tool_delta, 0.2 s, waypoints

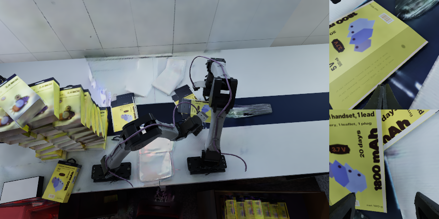R 256 911 568, -2 99 -17, 17 17 97, 60. L 198 930 396, 60 60 54, 66 1 -75, 0. Camera 968, -1 89 46, 100 1 0

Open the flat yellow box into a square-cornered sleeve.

R503492506506499496499 L508504506501504498500
